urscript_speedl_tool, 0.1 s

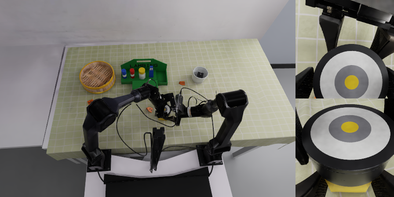R 110 946 420, -86 50 14, 16 0 99, 50. L 92 903 426, 37 93 0, 11 -5 -99, 81. Camera 991, 0 88 48, 100 0 0

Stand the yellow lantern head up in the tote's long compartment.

speedl(in_tool([0.000, 0.000, 0.000, 0.00, 0.00, 0.04]), a=5) # right
rq_move(231) # right
speedl(in_tool([0.000, -0.004, 0.001, 0.01, 0.00, -0.04]), a=5) # left
rq_move(57) # left
